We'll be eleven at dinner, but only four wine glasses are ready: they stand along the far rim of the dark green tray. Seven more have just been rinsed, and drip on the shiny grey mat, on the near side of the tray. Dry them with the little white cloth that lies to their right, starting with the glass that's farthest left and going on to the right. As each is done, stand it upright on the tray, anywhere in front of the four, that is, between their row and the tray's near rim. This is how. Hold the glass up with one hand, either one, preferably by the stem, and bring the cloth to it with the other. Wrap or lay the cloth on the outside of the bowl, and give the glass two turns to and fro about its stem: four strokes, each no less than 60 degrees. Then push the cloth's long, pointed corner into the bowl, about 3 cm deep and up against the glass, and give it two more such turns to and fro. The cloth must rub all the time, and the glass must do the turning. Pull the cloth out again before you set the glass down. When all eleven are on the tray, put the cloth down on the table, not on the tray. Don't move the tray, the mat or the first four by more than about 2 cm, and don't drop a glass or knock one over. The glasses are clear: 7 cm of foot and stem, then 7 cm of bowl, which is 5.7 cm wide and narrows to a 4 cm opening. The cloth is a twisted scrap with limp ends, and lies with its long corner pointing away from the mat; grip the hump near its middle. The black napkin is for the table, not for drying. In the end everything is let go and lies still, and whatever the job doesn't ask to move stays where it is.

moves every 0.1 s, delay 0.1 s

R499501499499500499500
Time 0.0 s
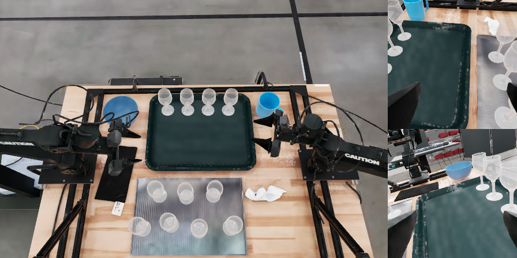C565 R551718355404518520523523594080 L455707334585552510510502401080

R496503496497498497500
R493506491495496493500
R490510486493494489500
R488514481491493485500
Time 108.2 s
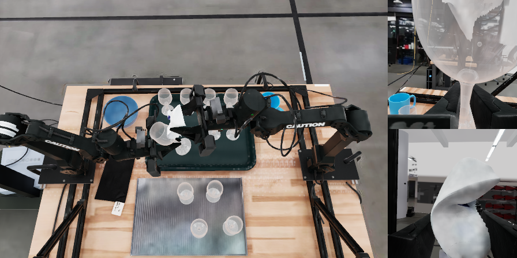C565 R484643326405476482482496598039 L490681330599487510509497400008

L499501502489482501493
L499500503490481501493
L499501503490481500493
L499501503489481500493
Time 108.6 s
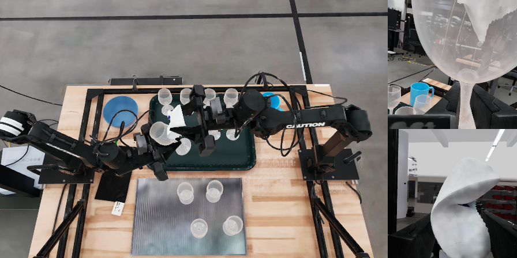C565 R484643326405476482482496598039 L489681331592491539537482409008

L498501503489481500493
L499500501494489500493
L499500500498496500493
hold
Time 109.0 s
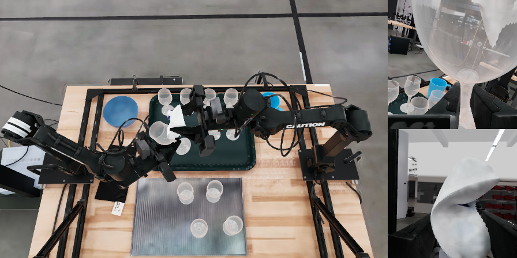C565 R484643326405476482482496598039 L489682332582496557554472421008

hold
L501499499504508500493
L501499498509515500493
L502500498511519500493
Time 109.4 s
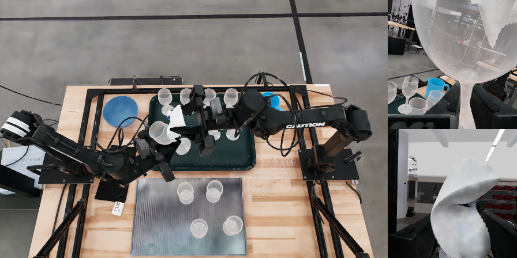C565 R484643326405476482482496598039 L489682332585494552549475416008

L501500497511518500493
L501500497511518500493
L500500497511519500493
L500500497511519500493
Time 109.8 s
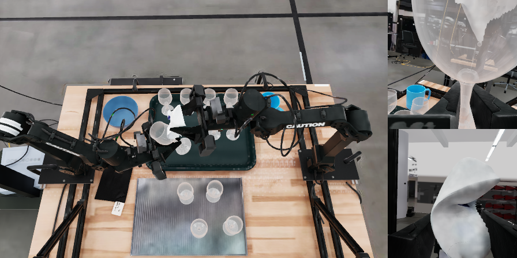C565 R484643326405476482482496598039 L490681331596489527526488404008

L500500496510519500493
L500500497510518500493
L500501497511519500493
L500501497511519500493
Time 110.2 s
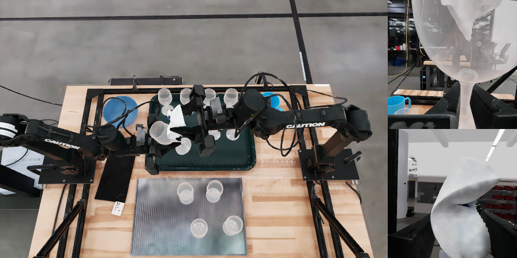C565 R484643326405476482482496598039 L490681330599487503503500400008

L500502497511518500493
L500501497511518500493
L499500497511519500493
L499500496510519500493
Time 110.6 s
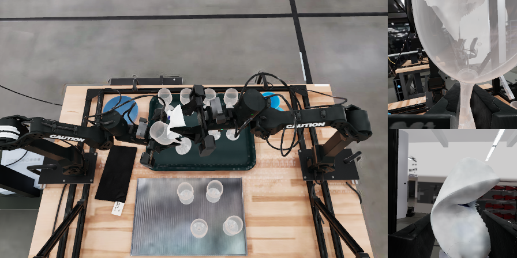C565 R484643326405476482482496598039 L490681329596488476478514404008

L499501496510519500493
L499501498511518500493
L499500498511518500493
L500500500502504501493
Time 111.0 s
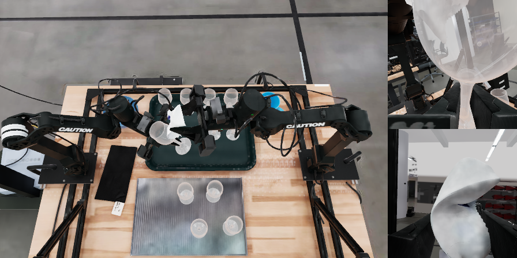C565 R484643326405476482482496598039 L490681328585494447451528418008

L500500501494489500493
L501501502489481500493
L501500503489481500493
L501499503489482500493
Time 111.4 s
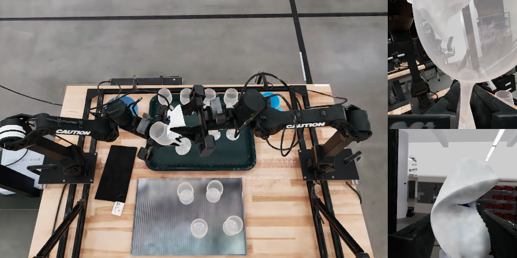C565 R484643326405476482482496598039 L490681328591491459462523410008

L500500503489482500493
L500501503489481500493
L500500503489481500493
L500500503489481500493
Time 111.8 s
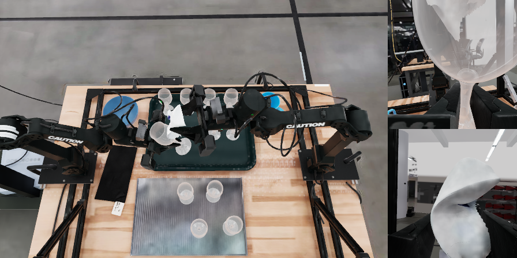C565 R484643326405476482482496598039 L490681329598487485486510401008

L500500504489481500493
L500501504489482501493
L499501503489482501493
L499501503489481500493
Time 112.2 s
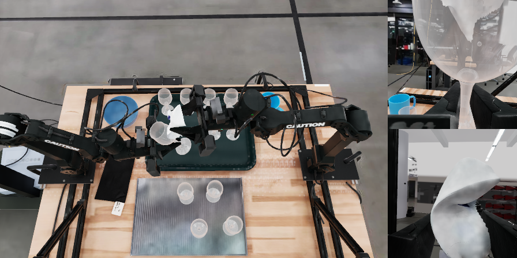C565 R484643326405476482482496598039 L490681330598487512512496401008

L499501504489481500493
L499501503489481500493
L499500503489481500493
L499501502489482501493
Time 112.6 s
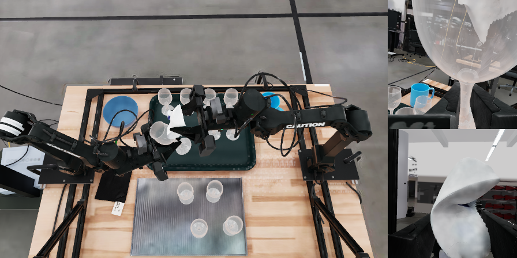C565 R484643326405476482482496598039 L489681331592490539537482409008

L499501503489481501493
L499501501494489500493
L499501500498496500493
hold
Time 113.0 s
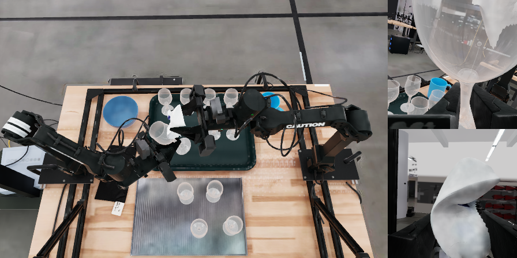C565 R484643326405476482482496598039 L489681332582496557554472421008

hold
hold
hold
R498496499 L500500500500500498493
R496489499 L500500500500500496493
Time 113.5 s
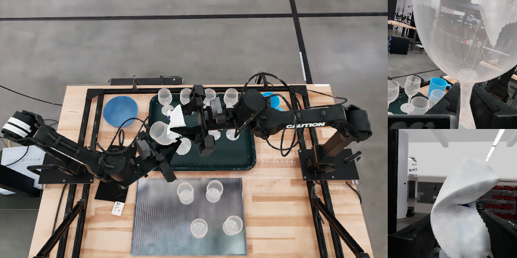C565 R484643326405476482482496598039 L489682332582496557554473420008

R495485499 L500501500500500495493
R495485499 L499501501500500495493
R494486499 L499500500500500494493
R495485498 L500500499500500494493
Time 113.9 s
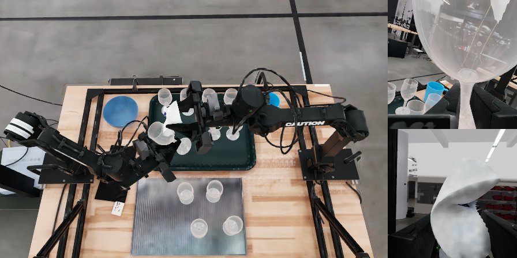C565 R482638326405476482482496598039 L488682332581490557552469421008

R496487499 L500500500500500495493
R494489500 L500500501500500496493
R492489500 L500500500500500495493
R490488500 L500501500500500495493
